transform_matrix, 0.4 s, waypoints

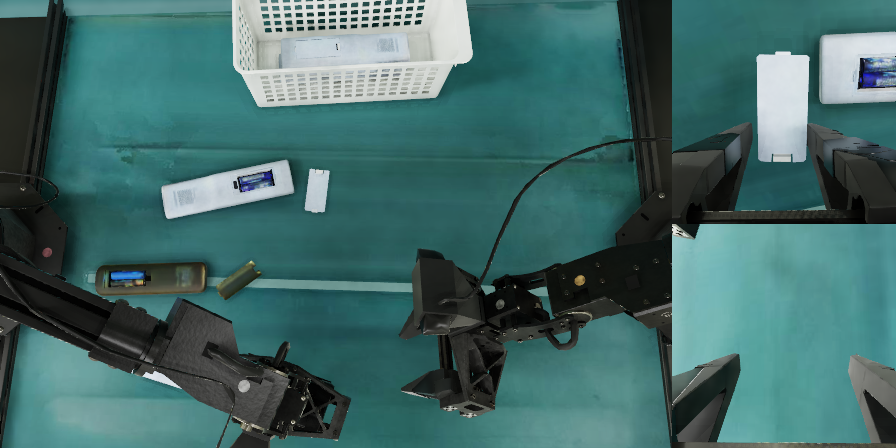R -130 -78 102, -25 64 -72, 94 -1 -34, 56. L -169 64 71, -1 -1 -100, 32 95 -1, 27. Camera -164 3 809, 26 0 -96, 1 -100 0
right matrix: 0.223 0.941 -0.253 -0.130 0.767 -0.010 0.641 -0.078 0.601 -0.337 -0.725 0.102; gripper: 0.056
left matrix: -0.949 0.315 -0.007 -0.169 0.315 0.949 -0.011 0.064 0.003 -0.013 -1.000 0.071; gripper: 0.027

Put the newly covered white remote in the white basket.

right matrix: 0.231 0.957 -0.178 -0.152 0.628 -0.007 0.778 -0.008 0.743 -0.291 -0.602 0.100
left matrix: -0.986 -0.165 -0.007 -0.162 -0.163 0.979 -0.122 0.100 0.027 -0.120 -0.992 0.077; gripper: 0.021
